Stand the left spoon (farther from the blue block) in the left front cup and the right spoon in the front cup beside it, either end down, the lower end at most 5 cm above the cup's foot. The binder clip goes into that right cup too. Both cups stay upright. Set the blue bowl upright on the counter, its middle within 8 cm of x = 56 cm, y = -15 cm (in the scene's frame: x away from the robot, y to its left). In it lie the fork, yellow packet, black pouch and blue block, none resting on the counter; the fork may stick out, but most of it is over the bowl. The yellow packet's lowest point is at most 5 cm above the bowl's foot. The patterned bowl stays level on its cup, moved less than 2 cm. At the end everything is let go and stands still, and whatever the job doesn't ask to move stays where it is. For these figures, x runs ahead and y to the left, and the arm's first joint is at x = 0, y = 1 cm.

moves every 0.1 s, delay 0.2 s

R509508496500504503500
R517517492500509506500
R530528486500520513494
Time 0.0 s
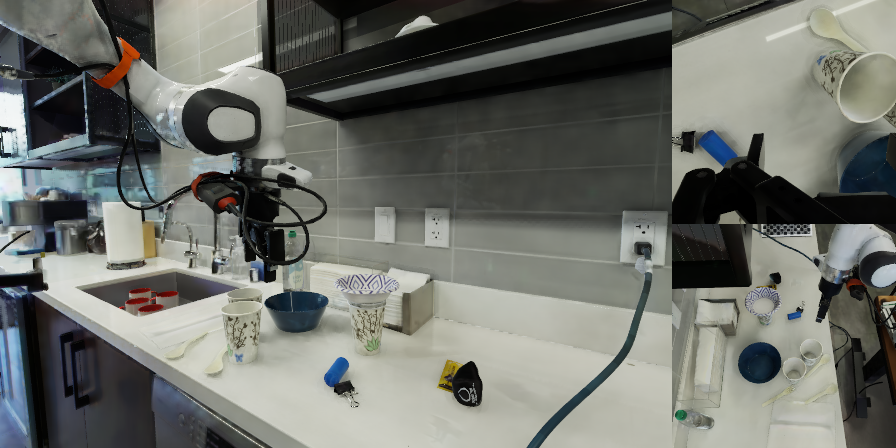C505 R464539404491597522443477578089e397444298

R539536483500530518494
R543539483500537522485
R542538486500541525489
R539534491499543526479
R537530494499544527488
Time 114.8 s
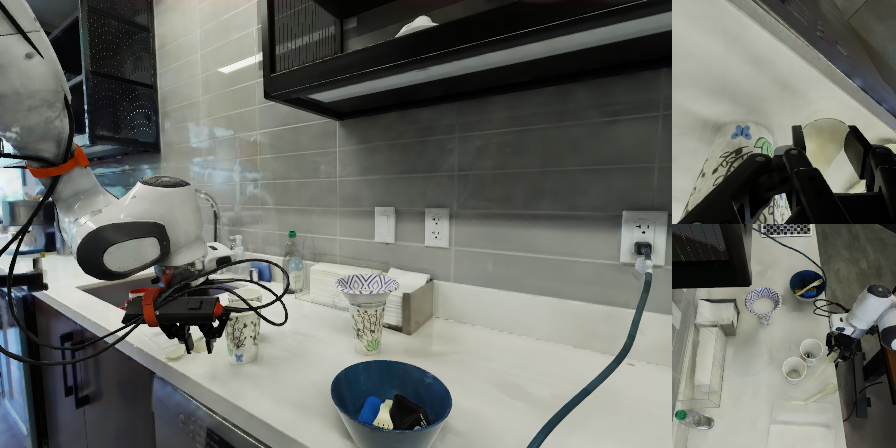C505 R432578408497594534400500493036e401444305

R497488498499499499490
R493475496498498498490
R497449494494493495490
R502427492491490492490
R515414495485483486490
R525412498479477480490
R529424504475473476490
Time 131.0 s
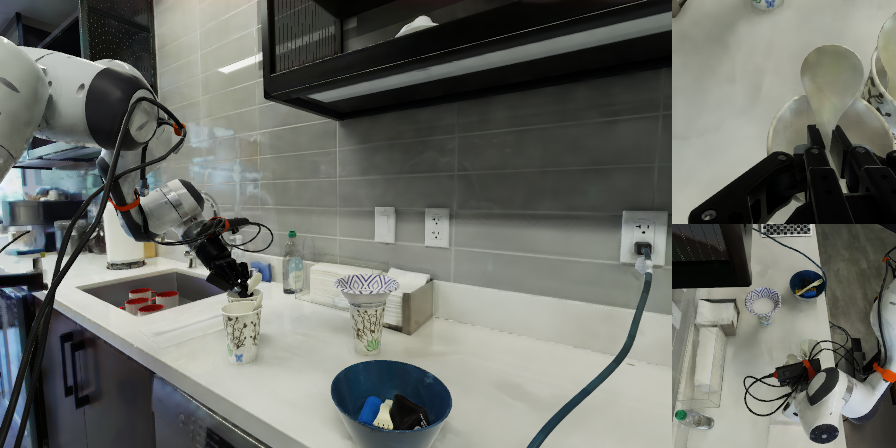C505 R446564449567568470459500409013e413469361

R500499498
R500499498
R500499498
R500499498
R500499498
R500499498
R500499498
R500499498
R500499498
R500499498
R500499498
R499500498
R499500498
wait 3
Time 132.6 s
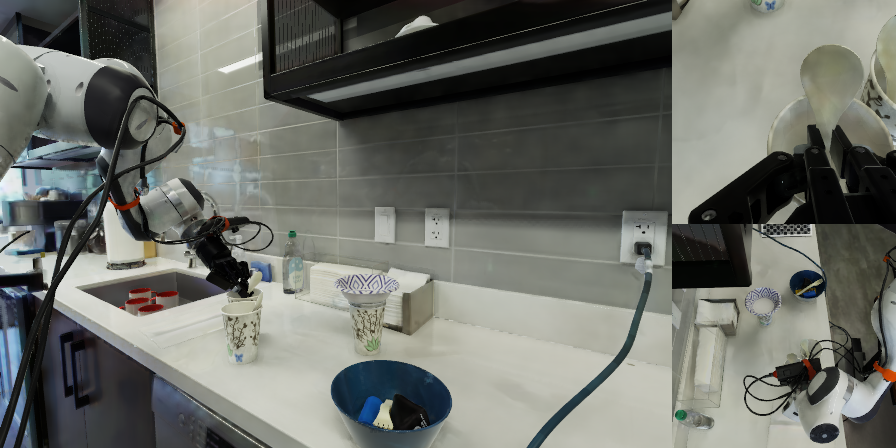C505 R446563449567568470459500409013e412469360

hold
hold
R500501501500500500514
R500501501500500500513
R499501501500500500513
R499501501500500500506
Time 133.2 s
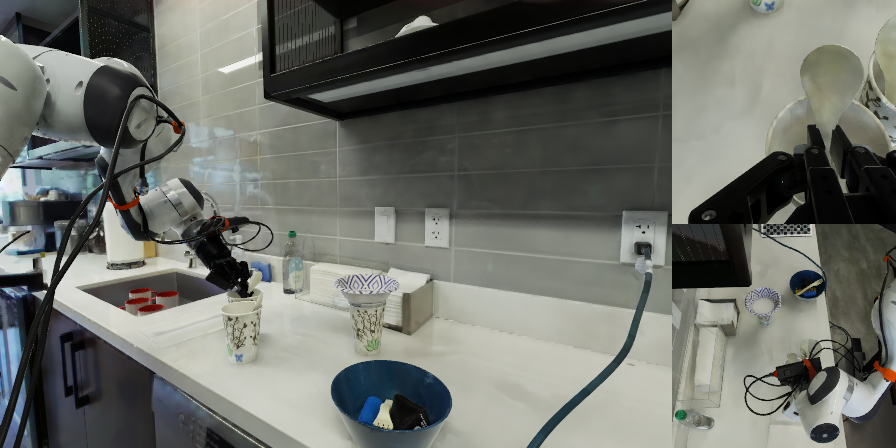C505 R447563449567568470459500409017e412468360

hold
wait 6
R495492503
R490483505
R483465508
R478448510
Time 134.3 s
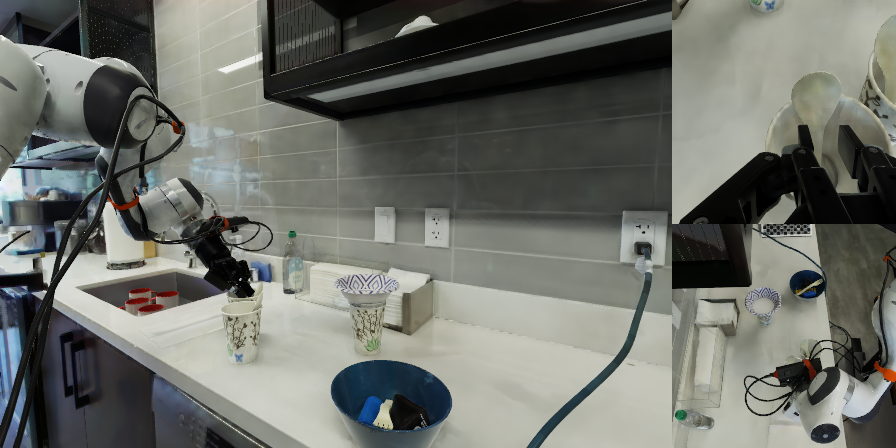C505 R446563449567568470459500409027e412468360

R477440511
R477438510
R483451508
R488464506
R493480504
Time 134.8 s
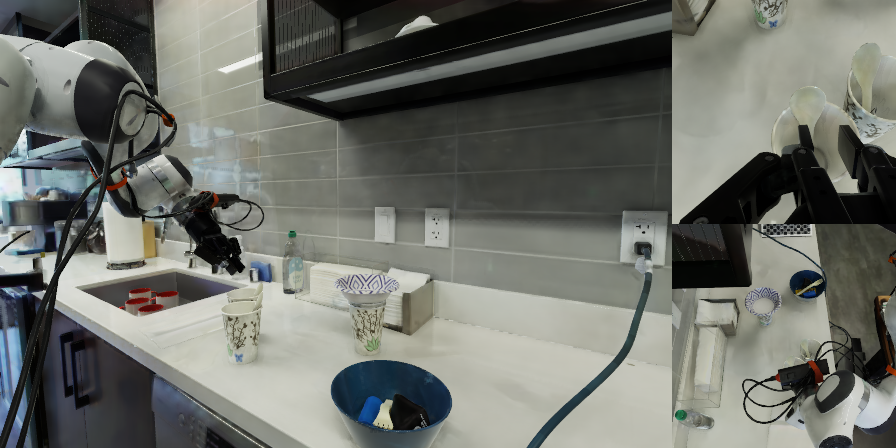C505 R439546452568568471460501408027e409466359

R497491502
R498496502
R498498501
R498498502
R498498502
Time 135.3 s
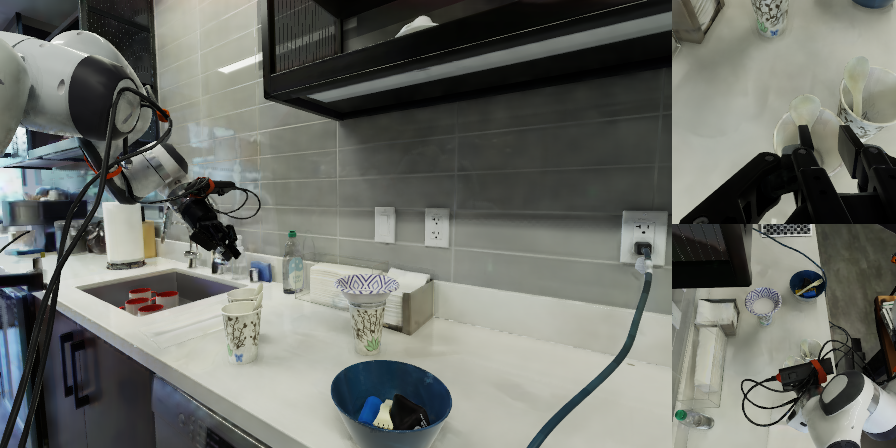C505 R437539453568568471460501408027e407466358

R498498502
R498499502
R499501502
R501502502
R501502501
hold
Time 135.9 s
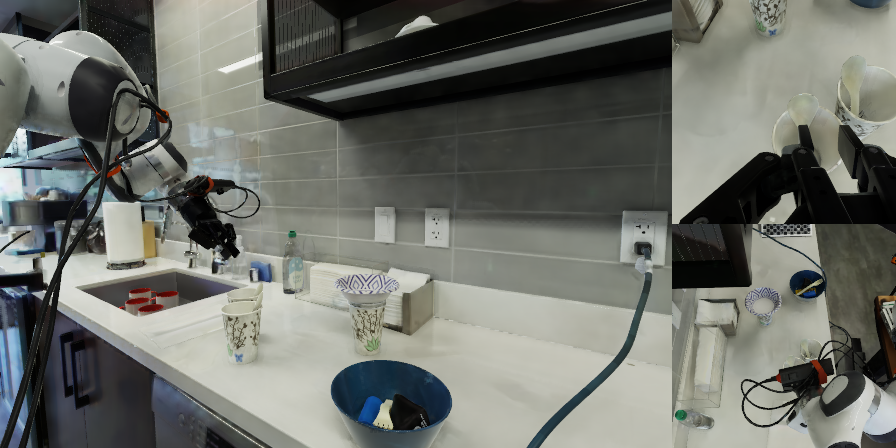C505 R436539453567568470459500409027e407466358

hold
hold
hold
hold
hold
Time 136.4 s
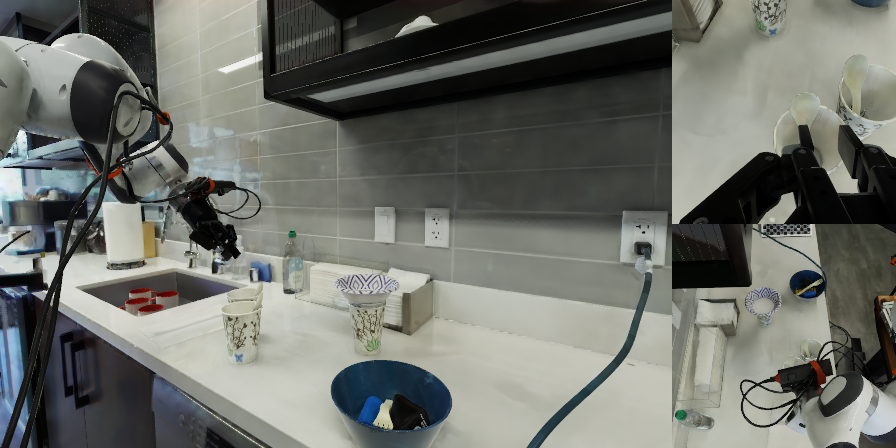C505 R437539453567568470459500409027e407467359

hold
hold
hold
hold
hold
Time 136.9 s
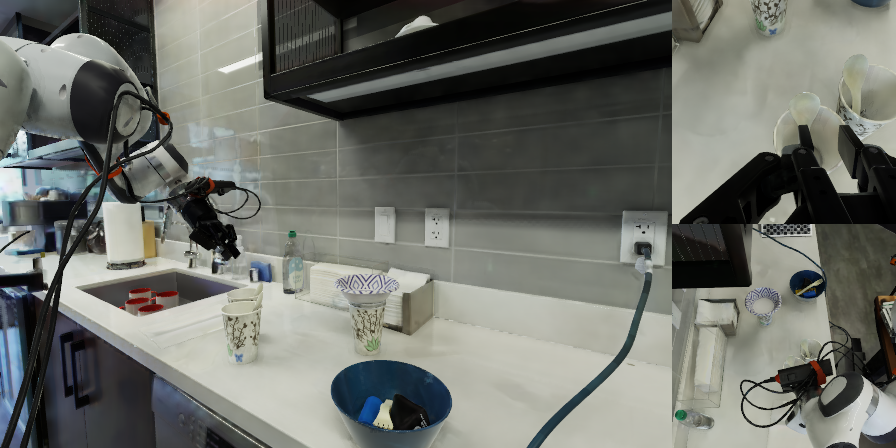C505 R437539453567568470459500409027e407467359

hold
hold
hold
hold
hold
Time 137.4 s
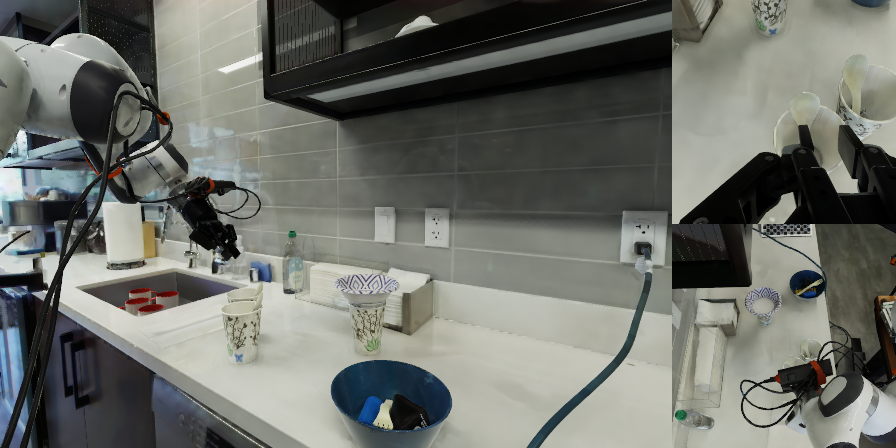C505 R437539453567568470459500409027e407467359

done
